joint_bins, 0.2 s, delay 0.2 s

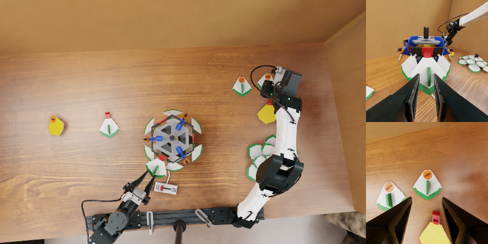R joints -19 134 111 -39 -2 -5, 537 -428 75, 48 -12 -87, -23 -97 0, 56. L joints -45 13 6 0 -7 -3, 196 86 184, 79 -59 -14, -59 -80 3, 26. Camera 271 -28 1115, 12 -2 -99, -4 -100 1

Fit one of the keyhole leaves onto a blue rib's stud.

128 137 133 133 126 128 106 129 128 128 128 129 128 69
